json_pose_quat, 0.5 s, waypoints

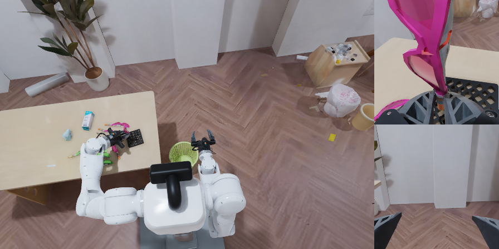R 478 -179 75, 99 3 -13, 2 -100 -4, 85. L 517 286 80, 58 -62 -53, -80 -55 -24, 10. Camera -193 -44 1326, 51 -3 -86, -10 -99 -2
{"right": {"position": [0.478, -0.179, 0.075], "rotation": [0.022, -0.753, 0.004, -0.658], "gripper": 0.085}, "left": {"position": [0.517, 0.286, 0.080], "rotation": [0.125, 0.745, -0.458, 0.469], "gripper": 0.010}}

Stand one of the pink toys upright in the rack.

{"left": {"position": [0.515, 0.259, 0.075], "rotation": [0.125, 0.745, -0.456, 0.471], "gripper": 0.000}}
